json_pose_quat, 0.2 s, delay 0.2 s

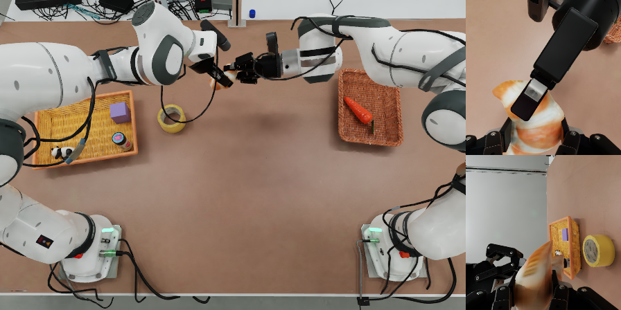R 502 43 267, -2 98 -18, 1 -18 -98, 41. L 478 53 265, 10 -50 -86, -81 -54 22, 57. Camera -71 22 1042, 34 1 -94, 0 -100 -1
{"right": {"position": [0.502, 0.043, 0.267], "rotation": [0.640, -0.768, -0.007, 0.004], "gripper": 0.041}, "left": {"position": [0.478, 0.053, 0.265], "rotation": [0.208, 0.861, -0.433, 0.164], "gripper": 0.057}}

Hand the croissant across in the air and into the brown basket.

{"right": {"position": [0.501, 0.046, 0.271], "rotation": [0.643, -0.766, -0.007, 0.004], "gripper": 0.001}, "left": {"position": [0.477, 0.053, 0.263], "rotation": [0.209, 0.861, -0.434, 0.162], "gripper": 0.017}}
